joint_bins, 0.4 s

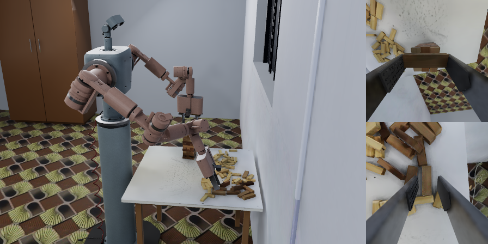R joints -34 78 18 -67 35 72 59, 567 -218 50, 41 -3 -91, -8 -100 0, 33. L joints -139 -87 158 -101 -51 112 21, 398 173 203, 0 0 -100, -97 24 0, 68. Camera 562 -1776 946, -10 93 -34, 99 10 0

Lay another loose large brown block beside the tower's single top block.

127 129 127 128 127 127 129 97 128 128 128 128 128 128 128 187
